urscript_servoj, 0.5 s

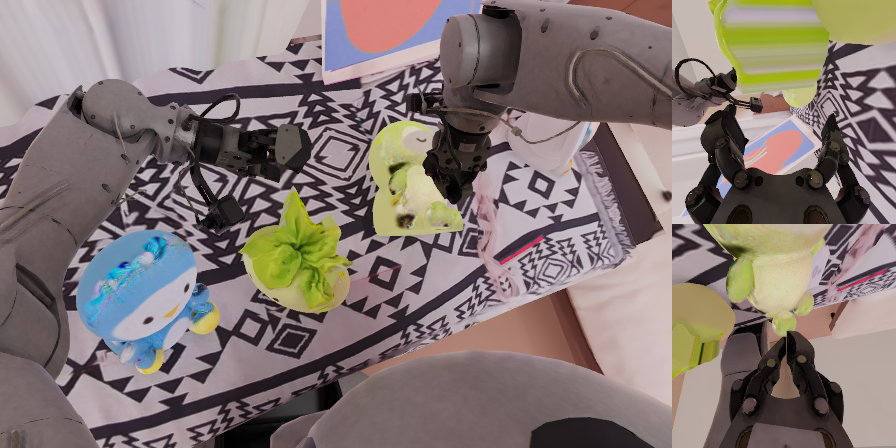R joints 32 -87 -65 -78 71 30 67, 357 -165 181, -42 -16 -89, 7 -99 15, 0. L joints 41 -61 -30 -53 135 23 75, 404 61 155, -15 -97 -19, 2 19 -98, 106. Camera 151 202 856, 22 -27 -94, -6 -96 26
servoj([0.5559, -1.5135, -1.1307, -1.3573, 1.2317, 0.5283, 1.1761]) # right
rq_move(255) # right
servoj([0.7150, -1.0598, -0.5156, -0.9200, 2.3629, 0.4098, 1.3072]) # left
rq_move(32) # left

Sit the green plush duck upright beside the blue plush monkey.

servoj([0.4289, -1.5716, -1.1700, -1.1181, 1.2095, 0.4418, 1.4162]) # right
rq_move(254) # right
